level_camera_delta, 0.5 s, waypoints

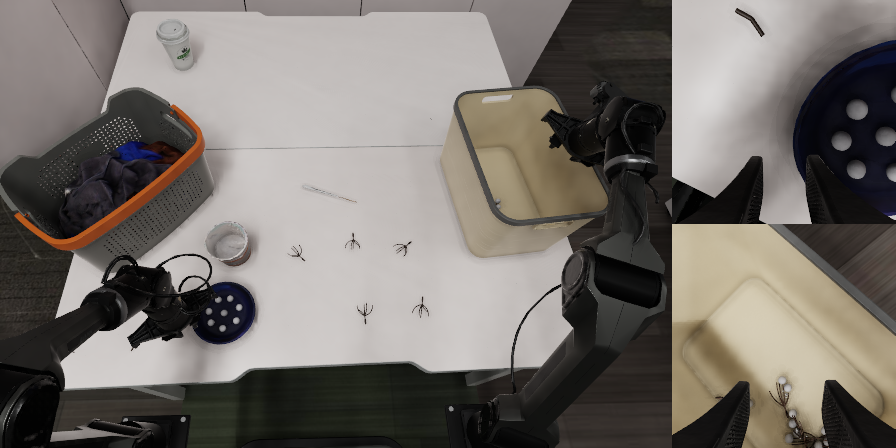R 482 611 512, 16 87 46, 77 18 -61, 39. L -272 801 199, 0 100 -3, 81 2 59, 24. Camera 866, 3 88 48, 100 -3 0

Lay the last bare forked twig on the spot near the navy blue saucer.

R500500500500500500501 L306513486500422500501
